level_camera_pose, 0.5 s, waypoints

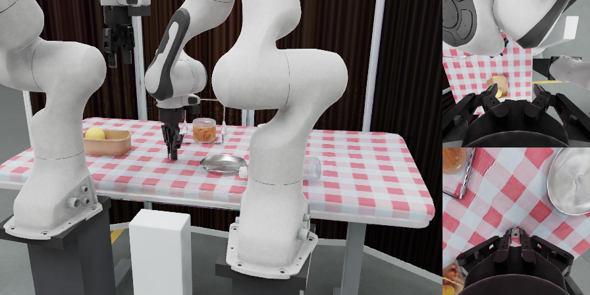R -153 498 1332, 0 100 0, 45 0 -90, 16. L -285 208 1283, -1 100 -4, -26 -4 -97, 85. Camera 518, 0 34 94, 100 0 0
R462625583500600500545500410016 L429552571499600496474496403085

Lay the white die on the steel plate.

R482612576500600500531500405000
